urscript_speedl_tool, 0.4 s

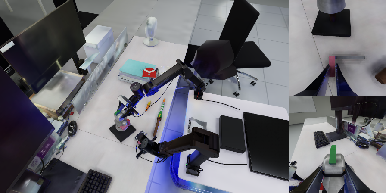R -147 838 519, -69 30 -66, -69 2 72, 44. L -25 1001 405, -51 71 48, 69 1 73, 14. Camera 1023, 0 79 62, 100 0 0

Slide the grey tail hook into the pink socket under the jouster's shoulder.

speedl(in_tool([0.001, 0.001, -0.026, 0.00, 0.01, -0.01]), a=5) # right
rq_move(89) # right
speedl(in_tool([0.077, -0.073, -0.073, -0.01, -0.03, 0.02]), a=5) # left
rq_move(255) # left
